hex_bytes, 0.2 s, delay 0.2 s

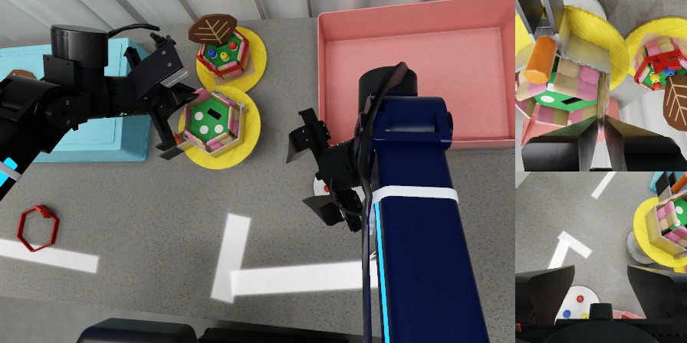R -51 547 62, -61 79 -6, -36 -20 91, 60. L -228 550 207, 55 79 26, -43 0 90, 6. Camera 726, -20 97 14, 98 21 0

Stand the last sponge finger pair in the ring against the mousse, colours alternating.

80080080080080080047582580082F800800800FFF
